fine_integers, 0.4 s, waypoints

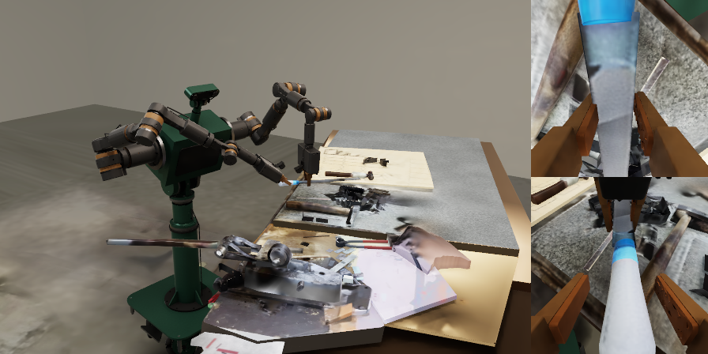R 585 108 111, 40 71 -58, 87 -49 0, 45. L 631 189 96, -1 0 -100, -87 49 0, 22. Base. Camera 1772 -1210 774, -66 67 -34, 71 70 0
58545,10844,11095,-21105,-12372,-10819,4538,63051,18869,9607,15908,-27031,-23,2179,0,0,0

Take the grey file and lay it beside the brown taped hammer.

56960,8531,12831,-21108,-12397,-10755,4562,63089,19240,9516,15916,-27060,29,12,0,0,6
